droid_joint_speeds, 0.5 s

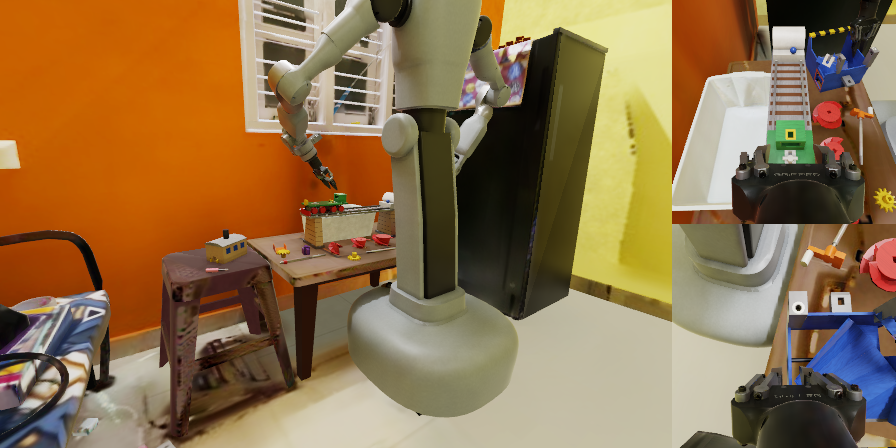R joints -47 33 -63 81 -11 -7 -22, 125 -296 74, -6 23 -97, 96 27 0, 23. L joints 46 -45 18 -79 -4 6 59, 394 126 260, -3 -62 -78, -100 3 1, 59. Camera -814 885 450, 81 -53 -25, -54 -84 1

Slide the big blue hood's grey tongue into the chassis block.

[0.00, 0.00, 0.00, 0.01, -0.01, -0.02, 0.00, 1.00, 0.00, 0.00, 0.00, 0.00, 0.00, 0.00, 0.00, 0.41]
